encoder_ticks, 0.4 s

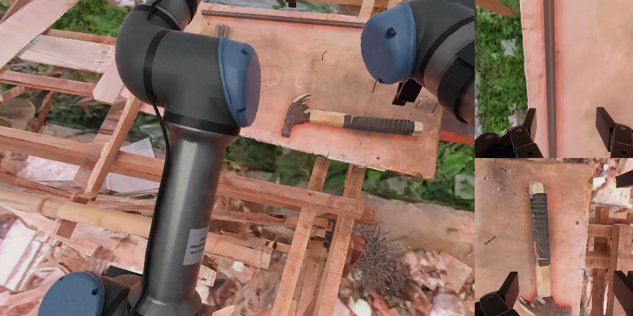R joints -55 -99 -96 -74 90 124, 525 -129 231, 0 0 -100, -100 1 0, 87. L joints -94 -150 -33 -79 90 85, 882 137 124, 13 0 -99, -99 0 -13, 60. Camera 72 2 772, 40 22 -89, 26 -96 -13
1418,919,950,1204,3071,3460,87,980,343,1670,1148,3077,3013,60

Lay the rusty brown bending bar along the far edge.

1418,919,950,1204,3071,3460,88,986,451,1522,1190,3077,3020,87
